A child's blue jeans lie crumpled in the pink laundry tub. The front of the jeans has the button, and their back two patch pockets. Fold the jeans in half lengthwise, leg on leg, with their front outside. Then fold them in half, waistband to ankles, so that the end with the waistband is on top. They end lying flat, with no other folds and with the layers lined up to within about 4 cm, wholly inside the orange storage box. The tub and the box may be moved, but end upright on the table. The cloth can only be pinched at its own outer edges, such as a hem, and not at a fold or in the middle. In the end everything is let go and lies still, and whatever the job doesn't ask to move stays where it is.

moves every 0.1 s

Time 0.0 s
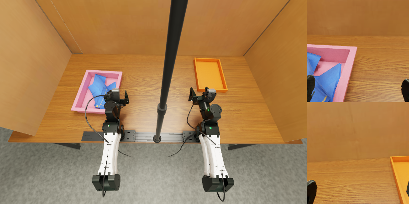C562 R570657362487496599598512513094 L446671363495516599600503504094

L494501501493499505491
L487502501487498510491
L482496502483499513488
L483482503486502515491
L485479505487505514487
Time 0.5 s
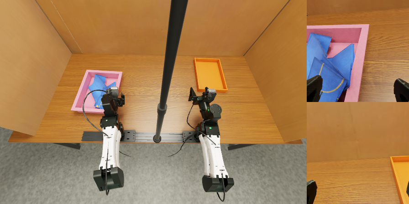C562 R570657362487496599598512513094 L439677362488540591599515507076

L486481505487507513491
L484482506487508512488
L483483507487509511491
L482484508488510509488
L482485509489510507491
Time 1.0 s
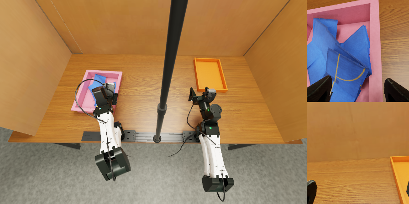C562 R570657362487496599598512513094 L431678362486562577597524497056

L482486510490511506487
L481486510491512505491
L480488510490515502495
L480490510489518500500
L480490512491522498500
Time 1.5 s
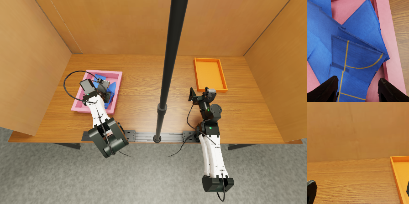C562 R570657362487496599598512513094 L422681362497581558597517480045

L480491513494524497500
L479492514498524495500
L480492515501521495500
L481492515504518496500
L488490513506514498500
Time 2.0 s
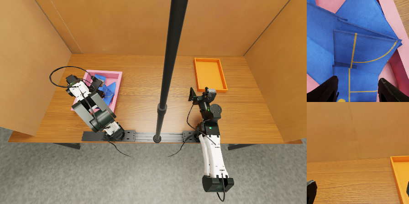C562 R570657362487496599598512513094 L415684363519587545591502459045

L489490512507511498500
L489490511507509498500
L488491511507508497500
L489492510507507497500
L489491511507507497500
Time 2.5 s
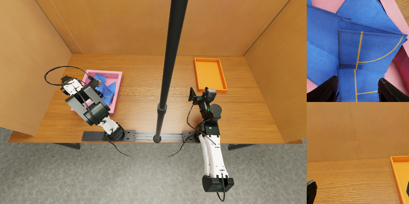C562 R570657362487496599598512513094 L412685364527586544587497451045

L489492510506507497500
L488492510506506497500
L490491510507505499500
L493490510507503500500
L495489509506502501500
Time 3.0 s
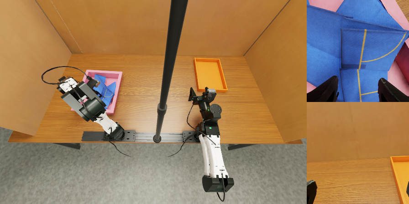C562 R570657362487496599598512513094 L410686365533584543584494447045

L495489509506501501500
L495489508505501501500
L495489508505501500500
L496491507505501500500
L498496504
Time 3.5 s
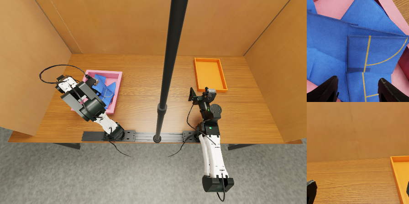C562 R570657362487496599598512513094 L409684367533583546584497446045

L499499501
hold
L499500500
hold
hold
L498509502502500502500
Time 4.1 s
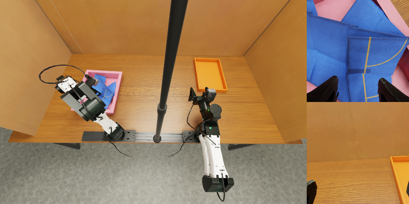C562 R570657362487496599598512513094 L408683367533582547584498445045

L496518504504500504500
L501525504503500502500
L510529501
L514526504498500497500
L515523505497500497500
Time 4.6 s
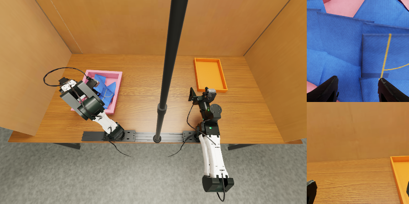C562 R570657362487496599598512513094 L406690371528580552583506445045

L516518504497500496500
L515517502496499496500
L513516501496499496500
L514516501496499496500
L513517500496499497500
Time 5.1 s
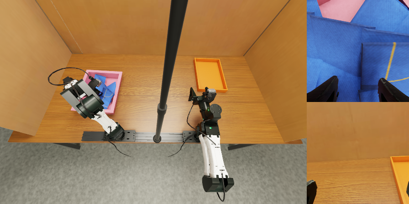C562 R570657362487496599598512513094 L407693374529580552583506445045

L513515499496499497500
L512514498496499497500
L512514498496499497500
L511513497496499498500
L511512496496499498500
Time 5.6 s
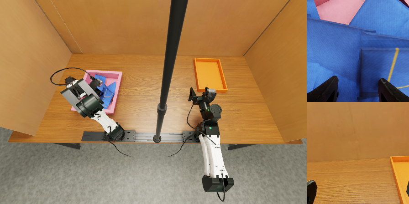C562 R570657362487496599598512513094 L408695375529580552584505445045

L510511496496499498460
L510511496496499498460
L510511496496500498479
L510511495496500498489
L507509496497499499489
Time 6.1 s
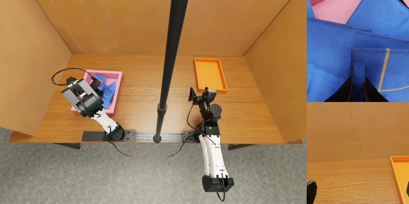C562 R570657362487496599598512513094 L410696375530580552584504445011

L505507496497499499489
L505506496
L504504497
L503503498
L502502499
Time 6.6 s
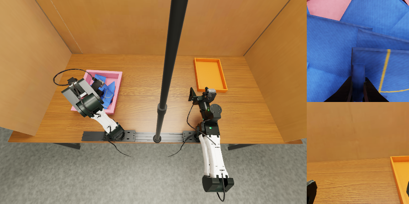C562 R570657362487496599598512513094 L411697374530581550584502446011

hold
hold
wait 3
R506501502496503497500 L498485499500500506490
R511502503493505494500 L497470499499499512490
R514499504492507493500 L495460500499498516490
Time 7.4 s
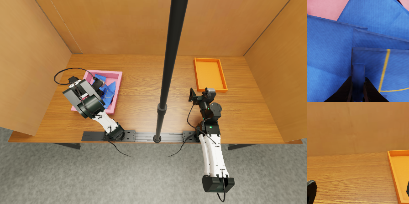C562 R572660363489503599599510510094 L412695373527584547584504445011

R516493504493507492493 L491450502501496519490
R518493504492508491493 L487448503501495520490
R519494504492508491500 L485448504502495520490
R519493505493507491500 L484446504503494521490
R520493505492507490500 L484445502504493521490
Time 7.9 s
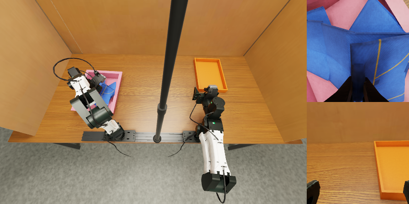C562 R578660364499518598600502501087 L411679372507588547582521447011

R518494504492506491500 L485446502504493520490
R518494504492506491493 L484443502505492520490
R519493505491506491493 L484442501506491520490
R519494505492506491500 L485444500506491519490
R520493505491505491500 L485442499508490519490
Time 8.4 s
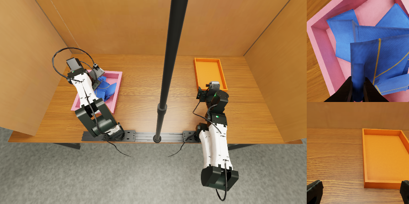C562 R584661366507533594600492495080 L409663373485586550579540454011

R520494505490505491500 L485440498509489519490
R519493505492504492500 L486443497508489518490
R519493505492504492493 L487441496510488518490
R520494505490504493493 L486440495511488518490
R518493506491503493500 L487442495511488516490
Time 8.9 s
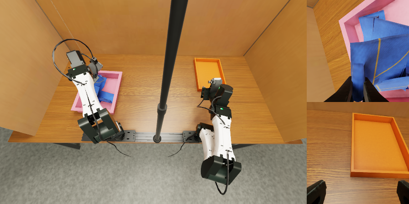C562 R591662367514548587598484493074 L406648373465577553574558465011

R519493506491503493500 L486439495512487516490
R520494505490502493500 L487437494513487516490
R519493505491502493500 L488440493512488514490
R520493506491502493493 L487437491514486515490
R521493506490501493493 L487436491515485515490
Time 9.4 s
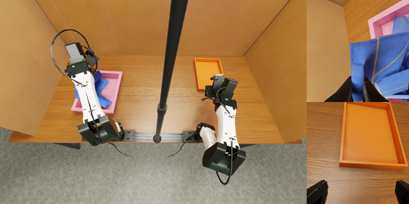C562 R597663369518561577597477495069 L404632373448565556567571480011

R519493505491501494500 L489442490514487513490
R519493505491501494500 L488439489516486513490
R520495505489500495500 L488436488518485513490
R519492506492500495500 L489441488517486512490
R520493506491499495493 L489439486517486511490
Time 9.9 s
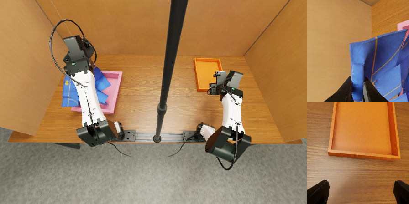C562 R603664370520573565596473500066 L400617373434549556559581499011

R521494506490499495493 L490437485518485511490
R519494506491499496500 L491441487517486510490
R520495506490499496500 L490443486517485509490
R521495506489498496500 L488444486517484509490
R519495506492498496500 L490451488515486507490
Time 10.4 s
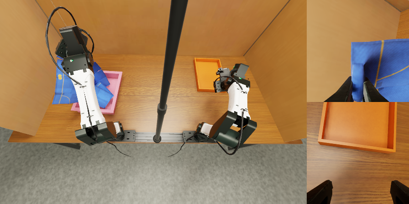C562 R609664372520583553596473506061 L398600372422532554549585521011

R520496506491498497493 L490450486517485507490
R522496505488497498493 L490445486519484507490
R520495506491498498500 L491453486516486506490
R520496507491496498500 L491452484517485505490
R521496506489496499500 L491449484519484505490
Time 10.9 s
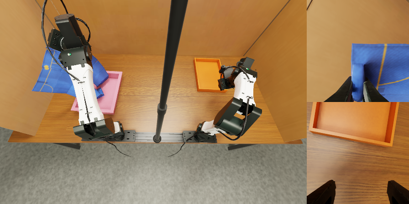C562 R615664373517590539596475514054 L395586371413519546539582541011

R519497506492497499500 L493455485517487505490
R520499506491496499492 L493454483517486504490
R520498505489495500492 L492450482518484504490
R519498506492496499500 L494456484516487504490
R519499506492495500500 L494460482516486503490
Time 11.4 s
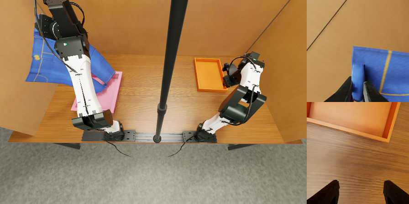C562 R622665375513596526595481523047 L392572371407507536529575559011

R518498504491495501500 L494460482516486503490
R520499506492495501500 L494459482517486503490
R514500504495497500500 L496471483513490502490
R512500503496497500493 L498474483512491502490
R511498502496497500493 L498474484511492502490
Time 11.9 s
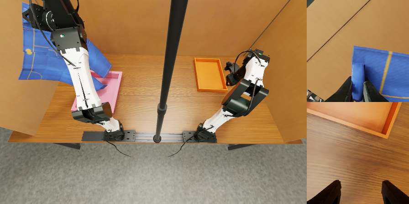C562 R626665376510598517595486529041 L390563370403501525520568571011

R512500503495498500500 L498474485511492501490
R511501502496498500500 L499477486510493501490
R511501502496498500500 L499480486510493501490
R510500501497499500500 L500482487509494501490
R510500502497499500500 L500482487508494501490
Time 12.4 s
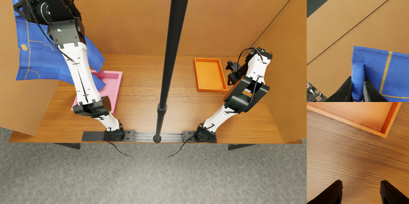C562 R628665377508599513594489533040 L389557369402499519514562577011

R509501501497499501500 L500483487508494501490
R508501501 L500487488499495502490
R507501500 L500490488489496503490
R505501500 L501491488481497504490
R505500500 L502492489478497504490
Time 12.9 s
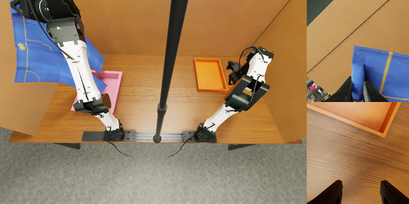C562 R630665377507599512593490534040 L389555369401498517511570571011

R505501500 L502492489484497503490
R505501500 L502492489491498503490
R504501499 L501492489496498502490
R502500499 L501493489
L502492488
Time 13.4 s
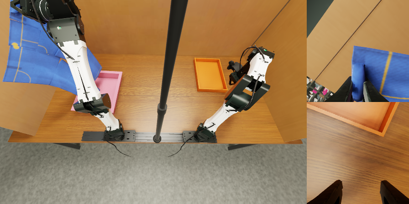C562 R631665377507599511594490534040 L389555369401498516508578562011

L502492487
L502492488
L502493489
L501494491
L501495493
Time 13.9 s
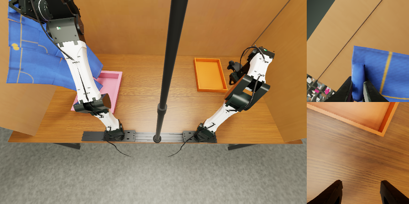C562 R631665377507599511594490534040 L389554367401497515507578562011

L501496494
L501497496
L500499498
hold
hold
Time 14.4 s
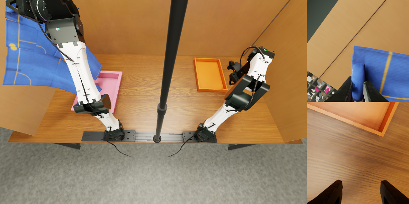C562 R631665377507599511594490534040 L389553365401497514507577563011

L499501502
L499501502
hold
L500501502
L500501502
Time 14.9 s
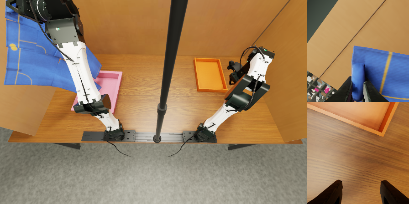C562 R631665377507599511594490534040 L389553365401497514507577563011

hold
hold
hold
hold
hold
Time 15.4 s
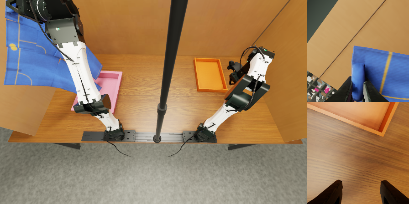C562 R631665377507599511594490534040 L389553365401497514507577563011

hold
hold
hold
hold
hold
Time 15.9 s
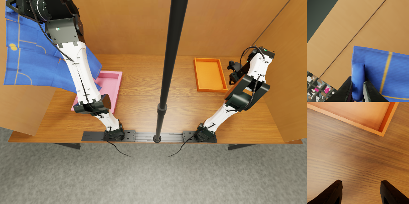C562 R631665377507599511594490534040 L389553365401497514507577563011

hold
hold
hold
hold
hold
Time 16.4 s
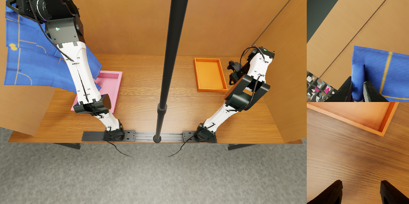C562 R631665377507599511594490534040 L389553365401497514507577563011

hold
hold
hold
hold
hold
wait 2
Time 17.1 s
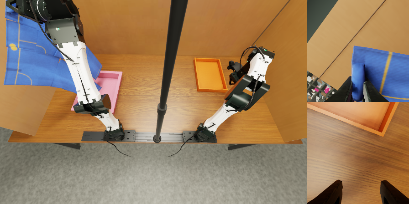C562 R631665377507599511594490534040 L389553365401497514507577563011

hold
hold
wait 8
L503505501492501501490
L507509501484502502490
L516515499484507499490
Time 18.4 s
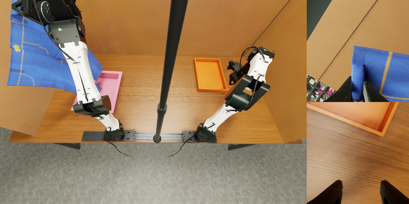C562 R631665377507599511594490534040 L390558368401499516508583555011

L524515493488512496490
L530516489496515493490
L532518490503516491490
L526515494506513492490
L525518497507512490490
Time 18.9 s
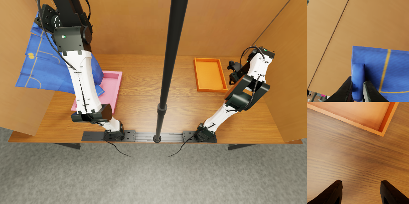C562 R631665377507599511594490534040 L400567366406511533525588540011

L528523499504513489490
L526521499504512489490
L527520498505511488490
L529521496504511487490
L527518496504510488490
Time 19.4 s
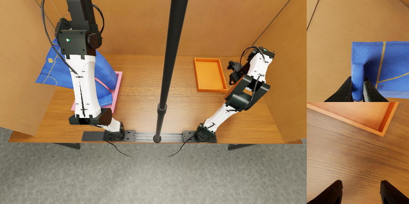C562 R631665377507599511594490534040 L412579368416528547544585529011

L528517497505510488490
L531519497505512488490
L527517497504511490490
L528517497503512490490
L532520498500513489490
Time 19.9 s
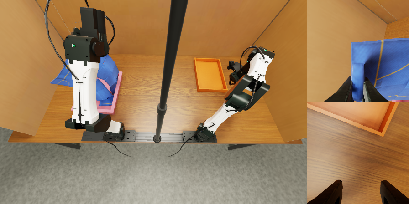C562 R631665377507599511594490534040 L424588368430539560560578520011

L529517498500512490490
L529518499500511490490
L532520499499512489490
L527517498498510490490
L529517498498510489490
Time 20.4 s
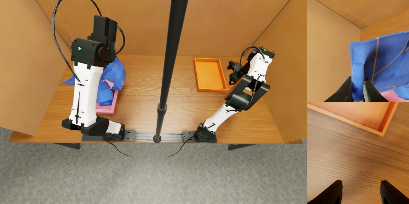C562 R631665377507599511594490534040 L436597369446550568571570505011

L532520499497510489490
L528518499497509490490
L528518499497507489490
L530520499496506488490
L527518500496505489490
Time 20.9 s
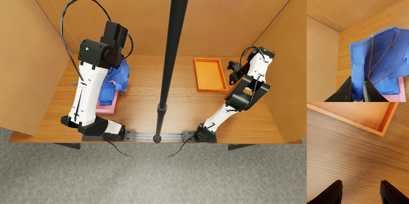C562 R631665377507599511594490534040 L448605369462561569580559492011

L529521503496502486490
L532525504495501484490
L529523504496500486490
L530524503495498484490
L532525503494497483490
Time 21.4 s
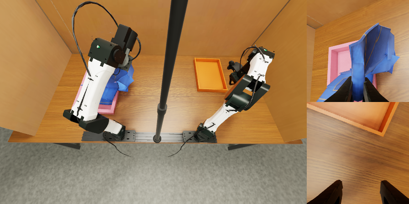C562 R631665377507599511594490534040 L460614370475571566589543487011

L527522503495497485490
L529524503493495485490
L532525503492494484490
L528521502493495486490
L529522502493494487490
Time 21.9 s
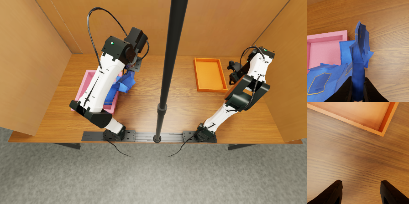C562 R631665377507599511594490534040 L471623372486581557596524490011

L531523502492493487490
L532525503491493488490
L533528505491494489490
L534527505492495490490
L531524505493496491490
